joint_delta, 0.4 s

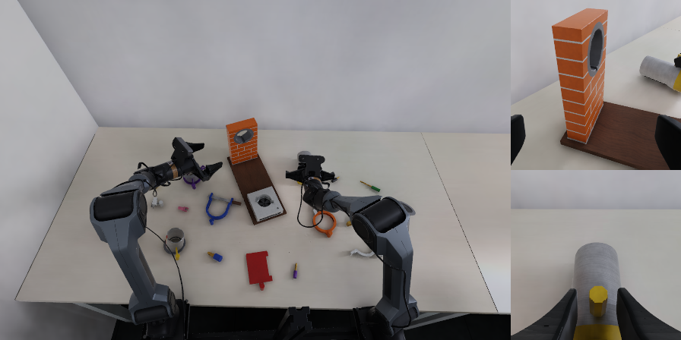R joints 23 118 -62 59 -32 -38, 488 -129 84, 87 -2 -49, -2 -100 0, 30. L joints 9 115 -62 80 -58 -43, 471 213 158, 64 -72 -29, -75 -66 -1, 98. Camera -117 41 929, 57 2 -82, 3 -100 0

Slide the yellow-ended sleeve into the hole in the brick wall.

R495502498490508509496
